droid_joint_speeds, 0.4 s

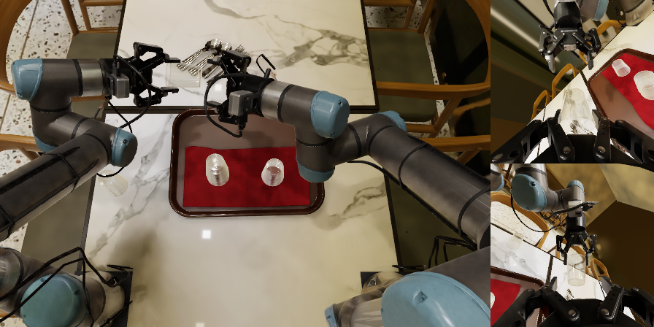R joints 109 -84 124 -190 -56 112, 465 75 315, 50 76 -41, 70 -8 71, 88. L joints 70 -85 127 -184 -129 -97, 507 160 281, 36 -80 -48, -66 15 -74, 64. Camera 25 -6 978, 35 0 -94, 0 -100 0

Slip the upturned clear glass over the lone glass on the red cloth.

[0.00, 0.00, 0.00, 0.00, 0.00, 0.00, 0.00, 0.01, 0.01, 0.00, -0.03, -0.04, -0.03, 0.73]
